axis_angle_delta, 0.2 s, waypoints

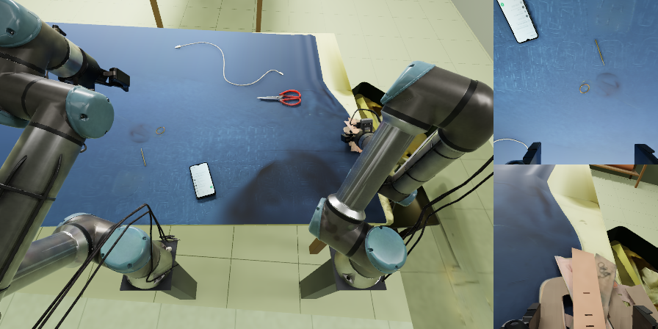R 557 -470 16, 76 -14 -63, -2 -98 19, 87. L 377 403 426, 50 -2 -87, 0 100 -2, 88. Camera -178 38 921, 53 -1 -85, 0 -100 1

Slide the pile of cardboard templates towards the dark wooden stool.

right position: 0.0 -0.5 0.1; rotation: -0.76 0.05 -0.65 0.2; gripper: 8.8
